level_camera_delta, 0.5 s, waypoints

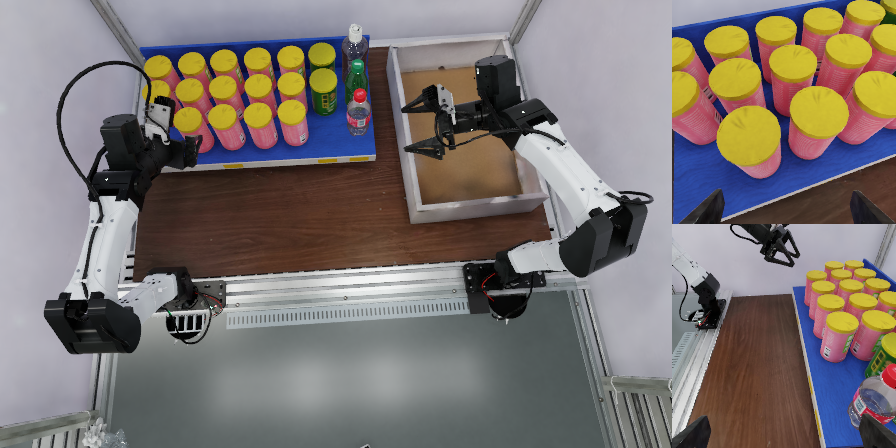R 139 734 457, -94 34 0, 0 0 100, 90. L -358 801 486, 22 58 78, 96 0 -27, 79. Camera 1031, -1 95 32, 100 1 0

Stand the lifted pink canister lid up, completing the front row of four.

done
